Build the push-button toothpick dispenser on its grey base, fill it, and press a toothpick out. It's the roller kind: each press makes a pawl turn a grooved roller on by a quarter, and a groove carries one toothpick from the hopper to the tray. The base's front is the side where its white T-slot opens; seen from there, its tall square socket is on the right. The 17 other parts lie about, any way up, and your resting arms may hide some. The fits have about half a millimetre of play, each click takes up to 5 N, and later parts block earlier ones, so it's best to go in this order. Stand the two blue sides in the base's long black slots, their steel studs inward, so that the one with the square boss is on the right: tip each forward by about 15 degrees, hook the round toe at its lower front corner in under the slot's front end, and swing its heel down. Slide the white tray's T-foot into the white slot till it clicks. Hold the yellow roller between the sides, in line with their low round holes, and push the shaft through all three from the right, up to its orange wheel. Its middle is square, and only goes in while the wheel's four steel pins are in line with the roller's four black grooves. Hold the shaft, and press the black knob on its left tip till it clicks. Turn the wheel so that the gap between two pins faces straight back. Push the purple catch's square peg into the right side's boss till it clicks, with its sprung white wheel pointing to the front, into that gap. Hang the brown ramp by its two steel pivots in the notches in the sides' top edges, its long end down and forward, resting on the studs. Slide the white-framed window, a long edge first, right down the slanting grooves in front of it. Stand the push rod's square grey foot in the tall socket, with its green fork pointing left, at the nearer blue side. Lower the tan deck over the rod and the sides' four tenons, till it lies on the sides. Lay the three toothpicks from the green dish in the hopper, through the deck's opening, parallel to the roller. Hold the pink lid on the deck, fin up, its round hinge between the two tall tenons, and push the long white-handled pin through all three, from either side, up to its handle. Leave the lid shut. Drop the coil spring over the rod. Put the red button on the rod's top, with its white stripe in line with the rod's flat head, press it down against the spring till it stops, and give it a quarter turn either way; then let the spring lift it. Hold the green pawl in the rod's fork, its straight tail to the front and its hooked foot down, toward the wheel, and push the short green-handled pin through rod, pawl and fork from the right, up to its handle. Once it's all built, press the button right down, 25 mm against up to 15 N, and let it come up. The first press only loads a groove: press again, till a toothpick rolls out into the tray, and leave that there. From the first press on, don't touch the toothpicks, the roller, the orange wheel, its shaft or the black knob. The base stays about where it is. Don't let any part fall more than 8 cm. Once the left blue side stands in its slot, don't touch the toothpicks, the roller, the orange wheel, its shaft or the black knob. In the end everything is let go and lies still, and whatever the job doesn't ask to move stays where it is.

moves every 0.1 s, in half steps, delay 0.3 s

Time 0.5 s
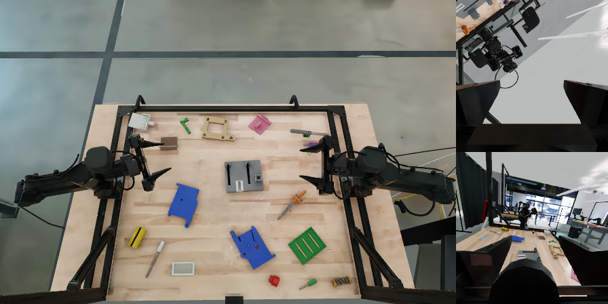C565 R562701333400494508508484598080 L456705340596497527476444579080

R520496547485526466500
R526496547483526464500
R534494547481528463500
R541494545479530463500
R544492542477530462500
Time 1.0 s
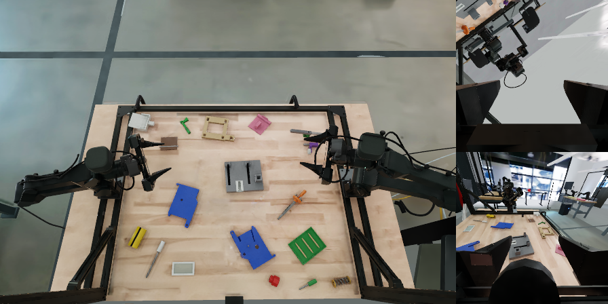C565 R565700343406522525523490597080 L456705340596497527476444579080

R550490537477532464500
R553490532476532466500
R554488524476530468500
R553486519475528470500
R552484515477526473500
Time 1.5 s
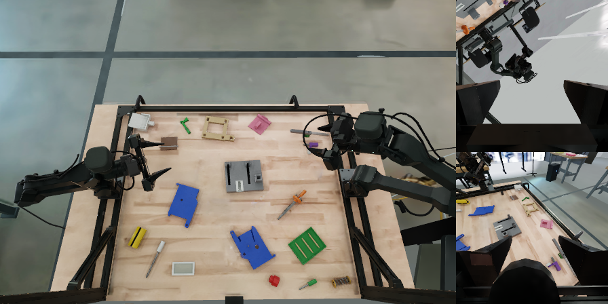C565 R577699355430559540548497588080 L456705340596497527476444579080

R549484510478524475500
R545486504481522478500
R537486502484518483500
R530488502487516486500
R520488502490512491500
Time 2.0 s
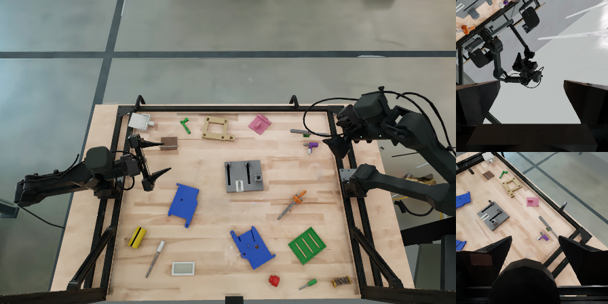C565 R590696358457582539566499575080 L456705340596497527476444579080

R512492501495506495500
R506496502
hold
hold
hold
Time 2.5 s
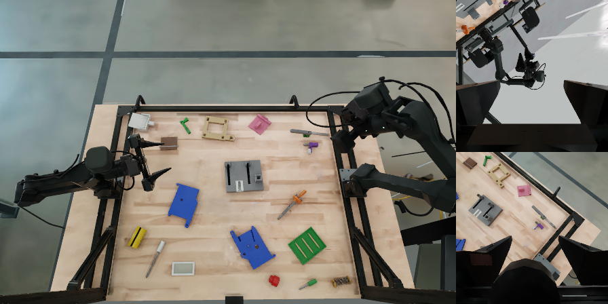C565 R596694358469589534574500568080 L456705340596497527476444579080

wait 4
R497500497498498499500
R492500491500492500500
R484500483500486500500
R478500475500478500500
R472500467500472500500
R468500458500466500500
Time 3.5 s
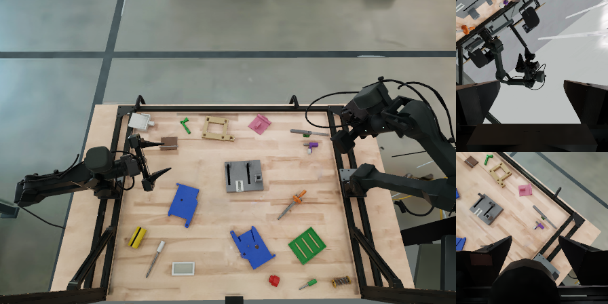C565 R595693357468589533571499570080 L456705340596497527476444579080

R465500448500460500500
R465500440500456500500
R469500433500452500500
R473500426500448500500
R479500419500446500500
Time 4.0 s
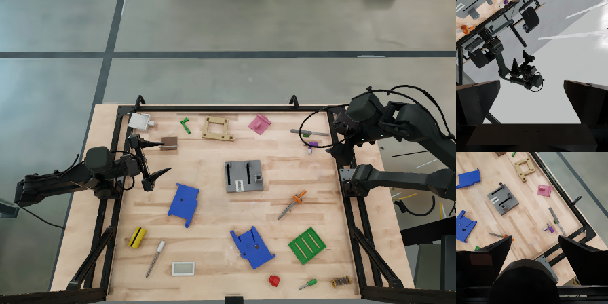C565 R589694349462589525553499585080 L456705340596497527476444579080

R487500415500446500500
R495500415500444500500
R504500414500444500500
R512498416500444500500
R519500418501446498500
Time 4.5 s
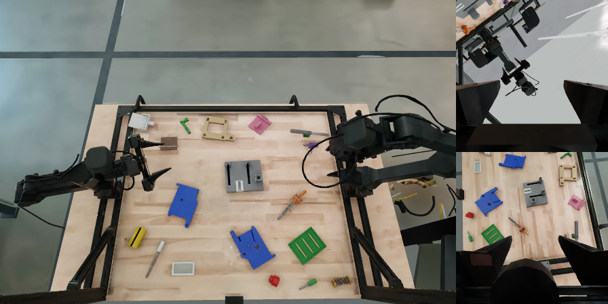C565 R583694328455589503505499600080 L456705340596497527476444579080

R526500424499448498500
R531500430500450500500
R532500438500454500500
R534502445500458500500
R534502454500464500500
